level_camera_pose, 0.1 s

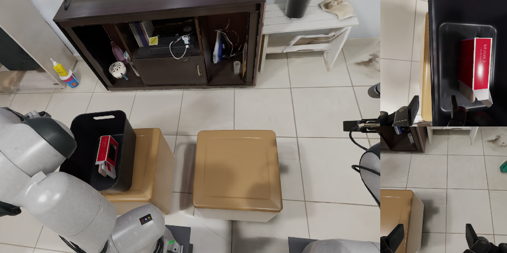R 384 634 315, 4 88 47, 100 0 -8, 89. L -715 831 409, 23 97 0, 97 -23 0, 50. Camera 1030, -15 86 49, 99 17 0
R596659329504588547600500492089 L321708352523597500597477500050

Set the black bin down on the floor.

L321716353521598500598479500050
